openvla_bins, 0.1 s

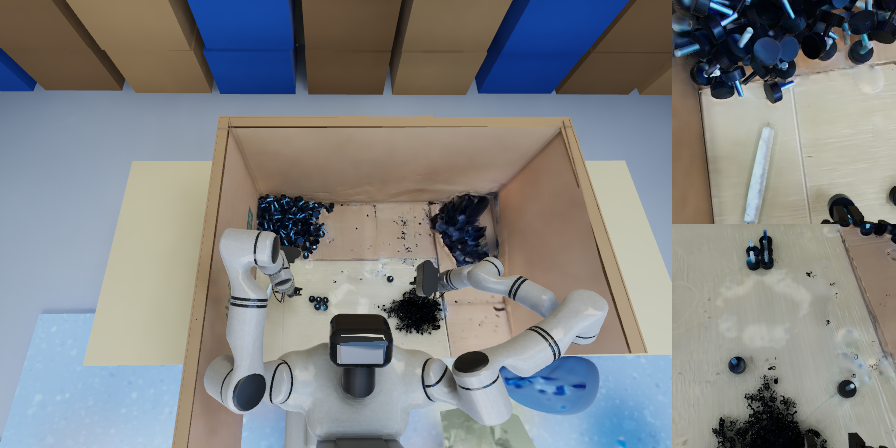R 258 217 1132, -36 30 88, 13 -92 37, 31. L -157 239 1167, -3 37 93, 99 11 -2, 5. Camera 1237, 2 -37 -93

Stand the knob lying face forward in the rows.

128 128 128 128 128 128 132 139 137 125 128 128 128 0
